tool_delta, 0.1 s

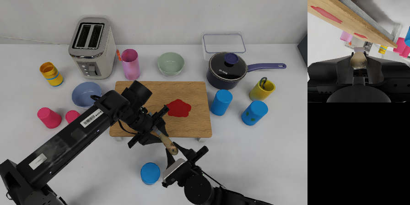R 51 611 162, -44 35 83, -74 38 -56, 28. L 24 612 198, 63 76 -19, -70 44 -56, 24. Camera 789, -1 88 47, 100 1 0

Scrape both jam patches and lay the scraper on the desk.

R500500500500500500472 L500500501500500500532
